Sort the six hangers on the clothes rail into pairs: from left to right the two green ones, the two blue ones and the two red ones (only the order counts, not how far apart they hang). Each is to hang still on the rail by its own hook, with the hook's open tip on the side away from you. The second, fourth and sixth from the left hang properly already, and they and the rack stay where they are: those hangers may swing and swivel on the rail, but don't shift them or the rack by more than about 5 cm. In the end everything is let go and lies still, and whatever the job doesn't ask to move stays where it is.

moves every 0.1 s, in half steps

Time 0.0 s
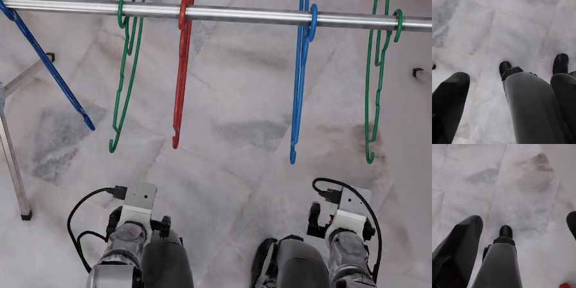C579 R558789275511583554597503476071e548710235 L467796273507591540597502478071e467711241

L498500500e500500498
L492500502502496502500e498502494
L482498505502492504500e495504488
L470496505504488508500e493506482
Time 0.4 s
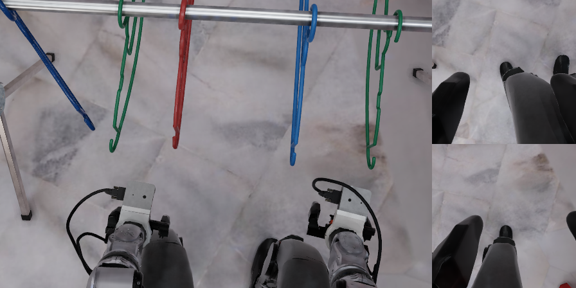C579 R558789275511583554597503476071e548710235 L466796274505591541598503481071e467711240

L460494508504486510500e491506476
L456490510506482510500e491506470
L452484510506482510500e488506464
L452480508506480510500e486506459
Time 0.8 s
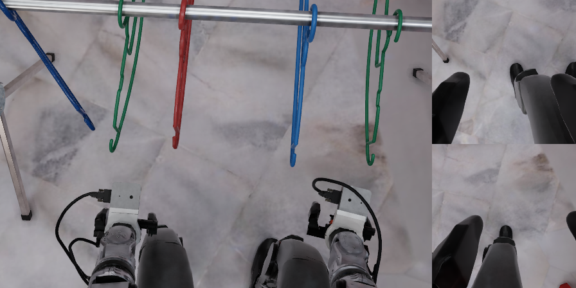C579 R558789275511583554597503476071e548710235 L459795274495590544599509491071e466712235

L456474510508478508500e486504459
L464470508508478506500e488504458
L468466503508480504500e488502456
L472462503508482504500e488500454
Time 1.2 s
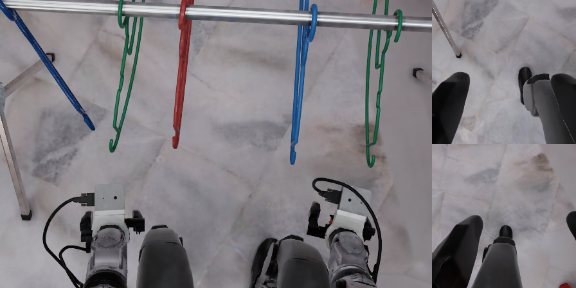C579 R558789275511583554597503476071e548710235 L452790273487588546599513504071e464713227

L480458501508484502500e490498454
L486456499506486500500e490496454
L494454496506488498500e490494456
L498454494506492498500e490492458
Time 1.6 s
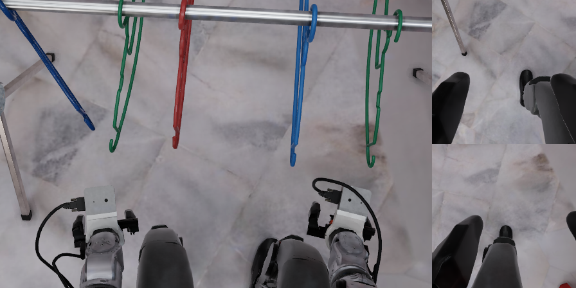C579 R558789275511583554597503476071e548710235 L450784271483587547598513512071e462712219

L504456492504494496500e492492462
L508458494504496496500e493492466
L508462494504496496500e495492472
L508468494e495492476
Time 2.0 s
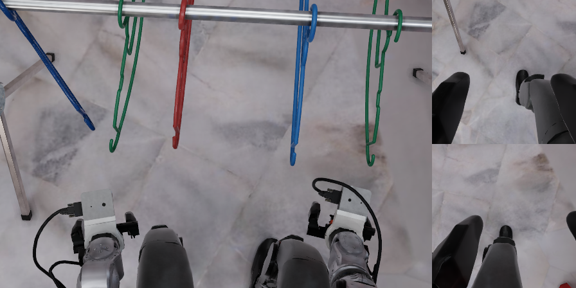C579 R558789275511583554597503476071e548710235 L452778270484586548598511514071e461711214

L506474496e495494482
L504482498502500498500e497496488
L500490498e498498494
L498496498
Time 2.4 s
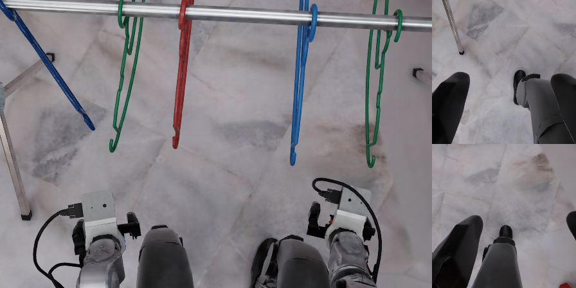C579 R558789275511583554597503476071e548710235 L453775269485586548599509514071e461710212

L496496498
L496498498
L496498498
L496498498
L496498498
L496498498
L496498498
L496498498
L496498498
L496498500
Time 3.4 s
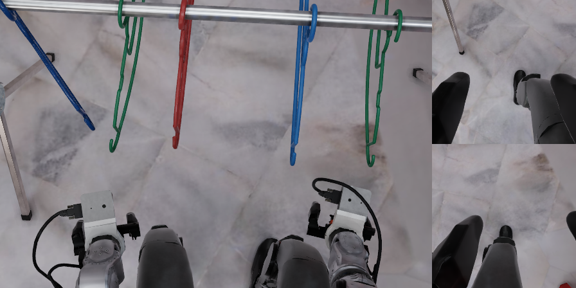C579 R558789275511583554597503476071e548710235 L452775269485586548598509515071e461710211

hold
hold
R502494492500500500479 L494488502500496500478
R505488484502498500479 L490476506502492502478
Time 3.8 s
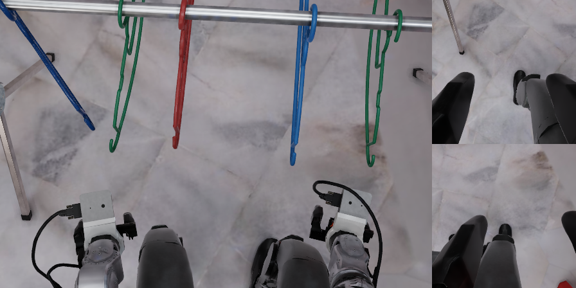C579 R558790272511584553597503476057e548710232 L452774269484586549598509516057e461710211

R507478488504498502487 L486470509502490502487
R506474496506498502500 L486468509502490502500
R504476490 L486468507502490502500
R503478486504498502500 L486468507504490502500
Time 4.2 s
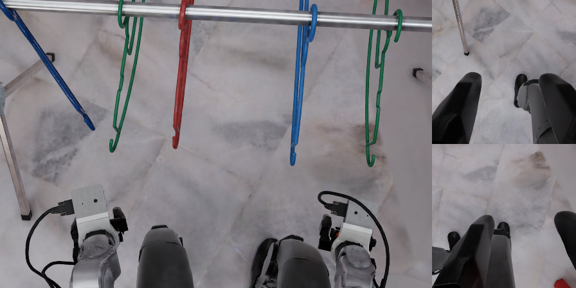C579 R560786269511583555597503477050e546712221 L450769271480585549597510521050e461710211

R503478486 L486470507504490502500
R504474492 L486470509502490502500
R504470498504498502500 L486470509502492502500
R502466500 L486468511502492502500
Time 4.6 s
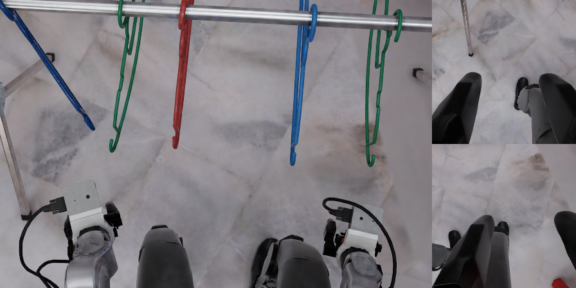C579 R561782267510582556598503478050e546711215 L448764272477584549596511527050e461710211

R500476500e503496480 L492478508502494500500e502502504
R504476500 L490478508502494500500
R502474500 L490474508504492502500
R504468496500500502500 L486468511504492502500
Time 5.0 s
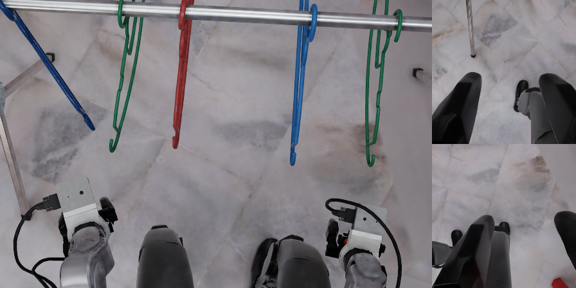C579 R561778267509582556598504479050e546710211 L446760273475583549595511531050e461711211

R506466498 L489468513504492502500
R504466500502498502500 L487470513504492502500
R502466504 L487470513504492502500
R502466504 L487470513504492500500
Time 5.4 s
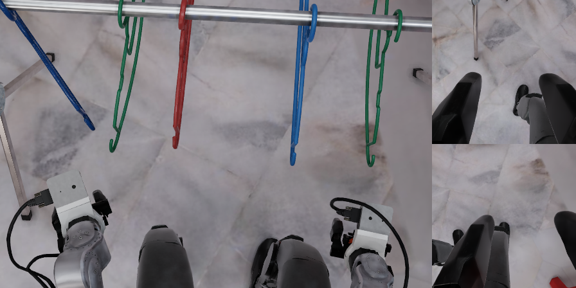C579 R562773267508582557598505480050e546709208 L444755276472582550593511535050e462711213

R502464504500498502500 L487468515502492500500
R502464504 L487468515502492500500
R502464504 L487470513502492502500
R502468502 L486472511504492502500
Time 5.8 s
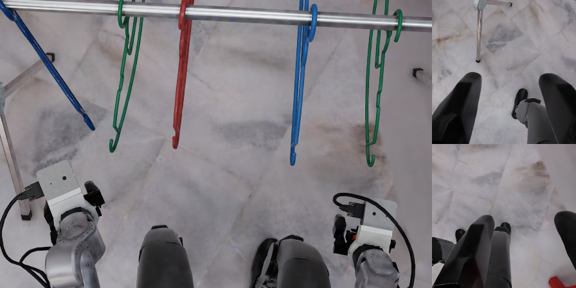C579 R562767268506582557598505481050e547709206 L442750278469581550591510540050e462712217

R500468504500498500500 L489474515504494500500
R500466506 L491472520504494500500
R500464506 L493474522504494500500
R500466506500498502500 L493474522502494500500
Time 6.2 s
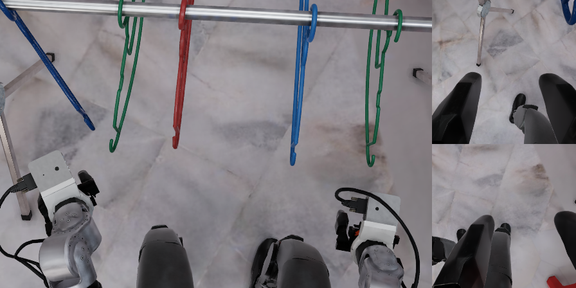C579 R562762270506582557598505483050e548709206 L440745282467580551590509543050e463713221

R500466506 L493476522502496500500
R500466506500498500500 L493476522504496498500
R500466506 L493478520504496498500
R502466508 L497478524
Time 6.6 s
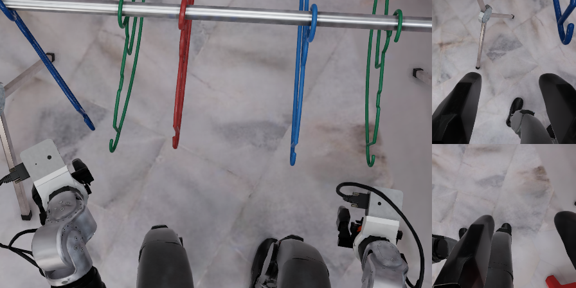C579 R561756271505582557599505484050e549709206 L439741286467579552589508546050e463713227

R502466508502498500500 L503482528502496498500
R504464508 L505484530e493496530
R504464508 L505486528502496496500e491494528
R502464510502500498500 L507486532504498494500
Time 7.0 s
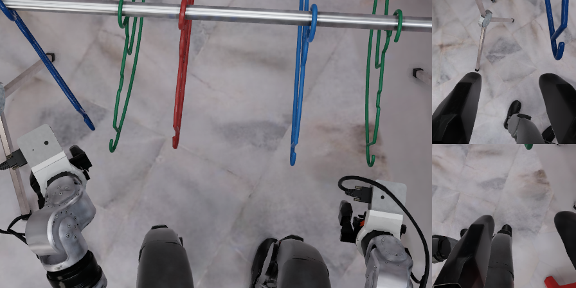C579 R561751273504582558599505486050e550709208 L439738290466579551587506548050e462712232

R502464508 L509484534504498494500
R502468506500498498500 L507484532
R502468508 L515494527500500498500
R504468510502498498500 L521502525500500496500
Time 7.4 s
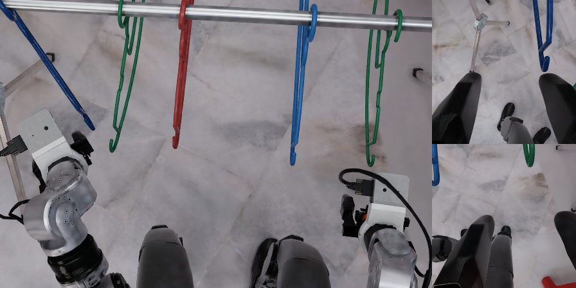C579 R561746275504582558599504488050e551709211 L440737295468579552587503549050e463712237

R505468512 L523506527
R507468514 L523504531500500498500e499494516
R507468514500500498500 L523504531e497494516
R506472510 L529502533
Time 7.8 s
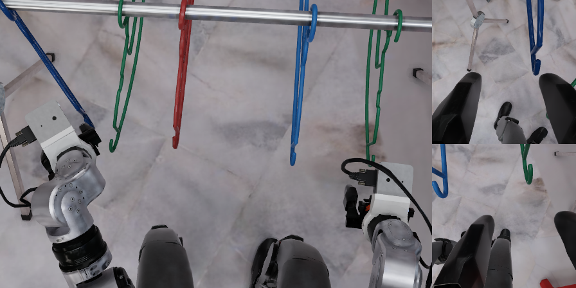C579 R561740278504581559599503488050e553710215 L443739299467580550586503551050e464711239

R504474508500498498500 L529500529502502496500
R504482506 L521498523
R504486508 L513496515
R505488512 L506494510
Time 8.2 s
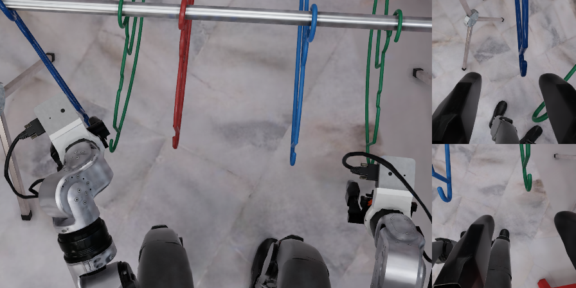C579 R561737280504581559599502490050e554710218 L446739301469581550586501551050e465711241

R505488516 L506494508
R505490514 L504492510
R504494510 L504492510e488498501
R506494510500502498500 L504492508e486498501
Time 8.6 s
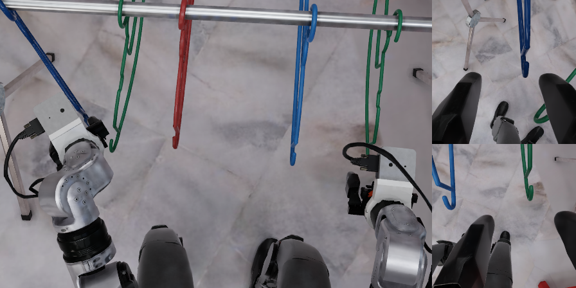C579 R561736282504581559599503490050e555710221 L445739301468580550586503551050e464711241

R506494508 L508494510
R506492510 L512496507
R504492508 L506496506
R504492510 L504494506
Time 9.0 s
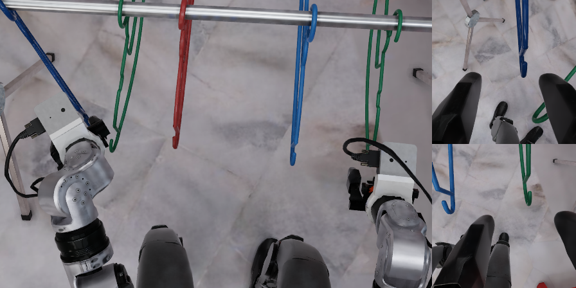C579 R562735284505580559600502490050e556709223 L445739301468580550586502551050e463711241

R502492508 L504494508
R502492510498500500500 L504494508
R500492508 L504494508
R500492508 L504494508
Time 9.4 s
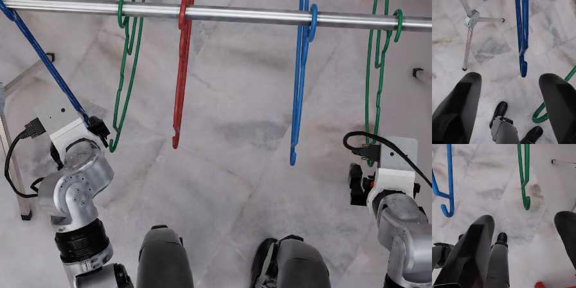C579 R562734286505581558600500491050e560708225 L445739301469580550586502551050e463711241

R500492508 L504494508
R502492510 L504494508e488496501
R502492510 L504494506e488496501
R504492508 L506496506
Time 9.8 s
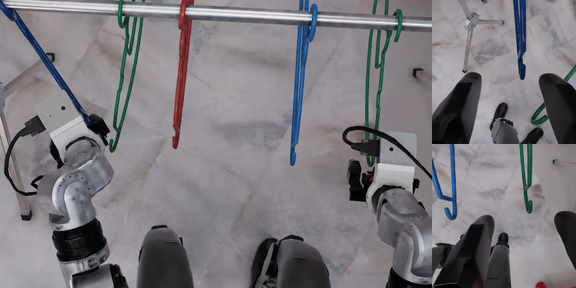C579 R562734287505581558600501491050e561708226 L446738302469580551586502550050e461710241

R504494504 L504500502
R504496502
R504496502
R504496502
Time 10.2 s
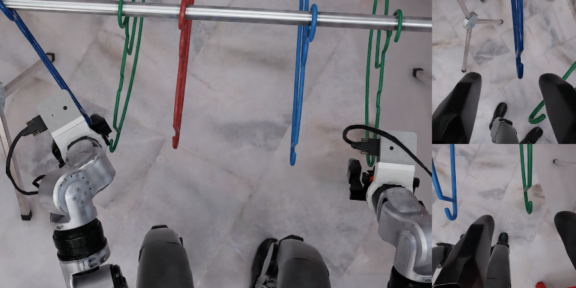C579 R562734287504581558600501491050e561707227 L446739302469580551587502550050e461710241

R504496502
R504494502
R504494502
R504496502
R506496502
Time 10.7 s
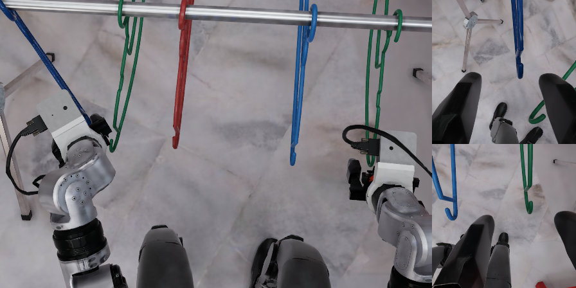C579 R561734287504581558600501491050e561707227 L446739302469580551587502550050e461710241

R506496504
R504496502
R504496502
R504494502
R502494502
R504494502 L498506508500498500500
